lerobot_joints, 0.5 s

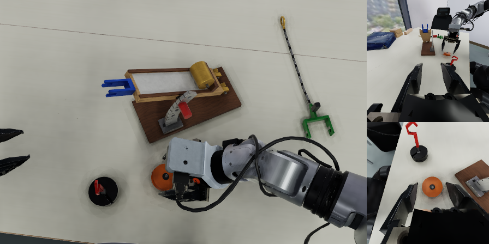R joints -58 -52 70 -18 46 27 28, 204 24 31, -5 75 -66, 100 4 -3, 57. L joints -42 95 -106 14 -112 -65 -78, 203 241 117, 47 -85 -23, -87 -49 1, 36. Camera 59 -22 681, 35 4 -94, 12 -99 0
{"right_j1.pos": -57.8, "right_j2.pos": -52.0, "right_j3.pos": 70.1, "right_j4.pos": -17.8, "right_j5.pos": 45.9, "right_j6.pos": 27.0, "right_j7.pos": 28.0, "right_grip.pos": 71, "left_j1.pos": -42.4, "left_j2.pos": 95.2, "left_j3.pos": -106.5, "left_j4.pos": 13.5, "left_j5.pos": -112.2, "left_j6.pos": -65.4, "left_j7.pos": -78.3, "left_grip.pos": 45}

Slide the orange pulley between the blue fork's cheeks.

{"right_j1.pos": -56.3, "right_j2.pos": -49.5, "right_j3.pos": 71.8, "right_j4.pos": -14.3, "right_j5.pos": 43.4, "right_j6.pos": 25.1, "right_j7.pos": 27.4, "right_grip.pos": 70, "left_j1.pos": -42.4, "left_j2.pos": 95.2, "left_j3.pos": -106.5, "left_j4.pos": 13.5, "left_j5.pos": -112.2, "left_j6.pos": -65.4, "left_j7.pos": -78.3, "left_grip.pos": 45}
